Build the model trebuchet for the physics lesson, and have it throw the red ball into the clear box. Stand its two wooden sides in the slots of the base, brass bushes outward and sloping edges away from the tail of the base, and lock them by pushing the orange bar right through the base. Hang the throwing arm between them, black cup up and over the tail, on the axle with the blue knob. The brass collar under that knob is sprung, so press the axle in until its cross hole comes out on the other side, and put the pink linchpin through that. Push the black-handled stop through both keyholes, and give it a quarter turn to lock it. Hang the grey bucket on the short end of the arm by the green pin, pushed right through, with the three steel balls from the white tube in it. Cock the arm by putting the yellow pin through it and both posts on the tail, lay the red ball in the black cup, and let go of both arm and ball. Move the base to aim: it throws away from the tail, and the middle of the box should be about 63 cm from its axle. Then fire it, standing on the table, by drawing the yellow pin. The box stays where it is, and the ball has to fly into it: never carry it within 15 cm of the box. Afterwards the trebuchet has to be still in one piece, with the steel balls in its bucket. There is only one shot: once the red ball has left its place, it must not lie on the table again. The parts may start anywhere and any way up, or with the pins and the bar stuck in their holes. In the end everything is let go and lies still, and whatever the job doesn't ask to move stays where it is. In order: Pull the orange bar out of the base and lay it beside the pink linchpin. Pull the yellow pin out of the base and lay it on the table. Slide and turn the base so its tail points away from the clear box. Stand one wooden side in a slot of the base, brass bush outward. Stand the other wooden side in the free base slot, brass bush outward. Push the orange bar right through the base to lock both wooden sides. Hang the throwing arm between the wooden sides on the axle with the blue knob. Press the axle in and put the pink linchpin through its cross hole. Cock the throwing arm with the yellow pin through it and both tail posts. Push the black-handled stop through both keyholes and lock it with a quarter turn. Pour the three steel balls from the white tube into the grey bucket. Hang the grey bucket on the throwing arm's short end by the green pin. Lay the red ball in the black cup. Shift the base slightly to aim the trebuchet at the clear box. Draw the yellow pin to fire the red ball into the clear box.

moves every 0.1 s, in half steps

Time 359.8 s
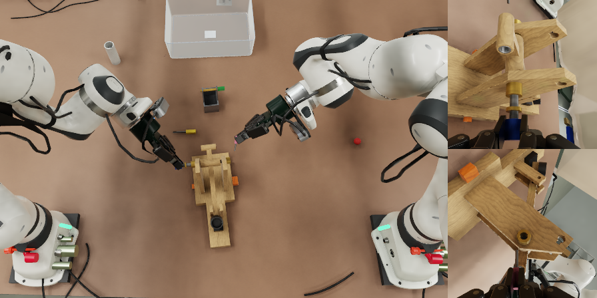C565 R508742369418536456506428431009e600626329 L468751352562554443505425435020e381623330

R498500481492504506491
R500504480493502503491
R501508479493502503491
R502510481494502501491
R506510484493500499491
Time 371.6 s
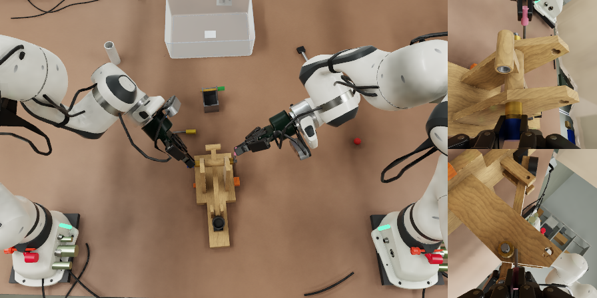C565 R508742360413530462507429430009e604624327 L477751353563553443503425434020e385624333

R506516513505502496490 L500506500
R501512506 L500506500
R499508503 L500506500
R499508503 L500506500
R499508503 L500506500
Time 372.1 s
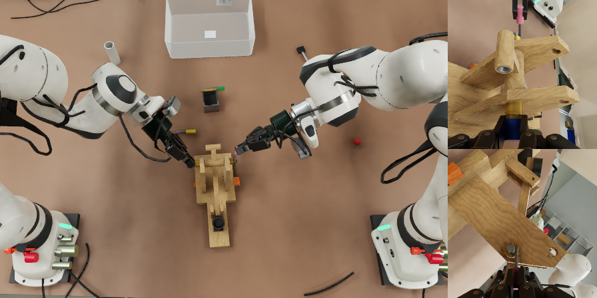C565 R508743361413531463506430429009e603624327 L477751353563553443503425434020e385624333

R500508504 L500506500
R500506504 L500506500
R500506504 L500506500
R501506506 L500506500
R501504506 L500506500
R501504506 L500506500
R501504506 L500506500
R501504513501508506491 L500506500
R502502519500516513490 L500506500
R504500518500514513490 L500504500
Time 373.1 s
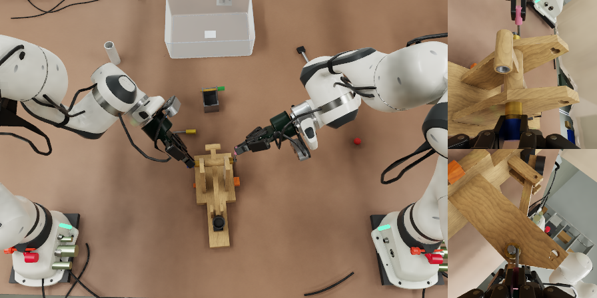C565 R508744361411529465505431428009e603624327 L477751353563553443504425434020e385624333

R506496517500510509490 L500504500
R507496519500506504490 L500504500
R505496520500506504490 L500504500
R504496518500506504490 L500504500
R501496517500506504490 L500504500
R501498515500506504490 L500504500
R501500513500506504490 L500504500
R501502511 L500504500
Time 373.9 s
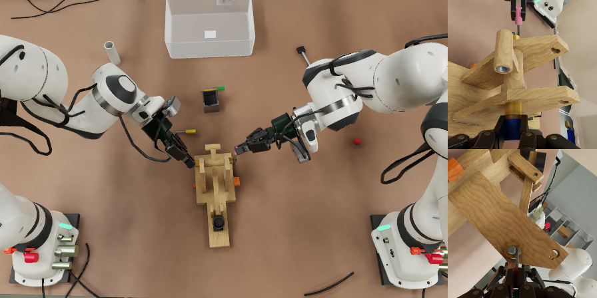C565 R508744361410528467505431428009e602624327 L477751353563553443504425434020e385624333

R501504511 L500504500
R502504508 L500504500
R502506508 L500504500
R502506508 L500504500
R502506508 L500504500
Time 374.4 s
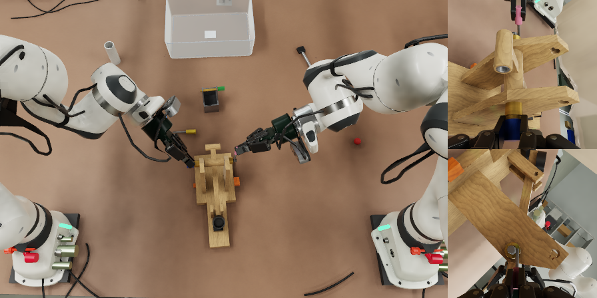C565 R508744361409527467505431428009e602624327 L477751353563553443504425434020e385624333

R502506508 L500504500
R502506508 L500504500
R502506508 L500504500
R502506508 L500504500
R502506508 L500504500
R502506508 L500504500
R502506508 L500504500
R502506508 L500504500
R502506508 L500504500
R502506508 L500504500
R502506508 L500504500
R502504514502506504490 L500504500
R501502522504510505490 L500504500
R501502522504510505490 L500504500
R502502523504508503490 L500504500
R503500525504508503490 L500504500
R503500525503506501490 L500504500
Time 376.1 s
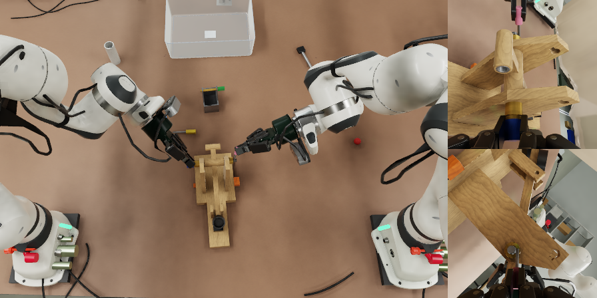C565 R508744361409526469505432427009e602624327 L477751353563553443504425434020e385624333

R503498525503506501490 L500504500
R502500523503506501490 L500504500
R500500524503506501490 L500504500
R499502522503508501490 L500504500
R498504519503508501490 L500504500
R500506518503508501490 L500504500
R499508516503506501490 L500504500
R501508515503506501490 L500504500
R501510515503506501490 L500504500
R501510515503506501490 L500504500
